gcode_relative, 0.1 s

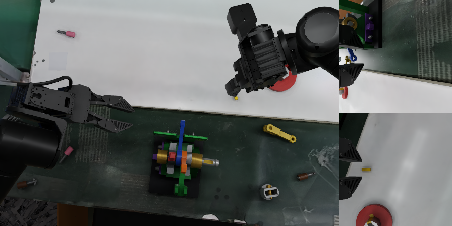R 435 -150 80, -2 1 -100, 36 -93 -1, 28. L 336 128 81, -2 -72 -69, 100 -3 1, 28. Camera 203 9 893, 18 2 -98, 9 -100 0

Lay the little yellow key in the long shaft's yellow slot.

T1 G91 G1 X-0.7 Y0.4 Z-1.4 A0.0 B0.0 C0.0 S28.2
T2 G91 G1 X0.0 Y0.0 Z0.0 A0.0 B0.0 C0.0 S29.1
